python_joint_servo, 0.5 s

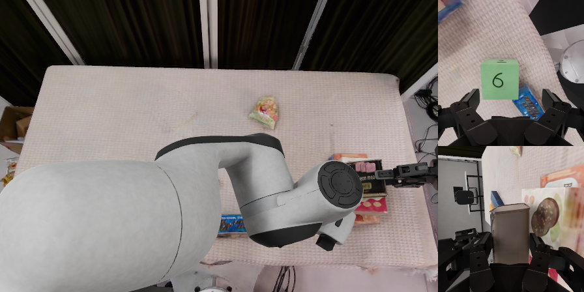R joints -48 27 4 -117 39 89 -109, 403 -402 144, -1 91 -41, 0 -41 -91, 49. L joints 2 17 -57 -134 22 139 3, 292 -166 129, -1 2 -100, -88 48 2, 85. Camera 181 -4 868, 36 1 -93, 6 -100 1
right.servo_j([-0.835, 0.476, 0.075, -2.048, 0.689, 1.557, -1.904])
right.gripper.move(0.049)
left.servo_j([0.043, 0.293, -0.993, -2.331, 0.390, 2.435, 0.052])
left.gripper.move(0.085)

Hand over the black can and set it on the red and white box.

right.servo_j([-0.835, 0.477, 0.075, -2.048, 0.688, 1.557, -1.901])
right.gripper.move(0.010)
left.servo_j([0.031, 0.322, -0.964, -2.313, 0.429, 2.456, 0.044])
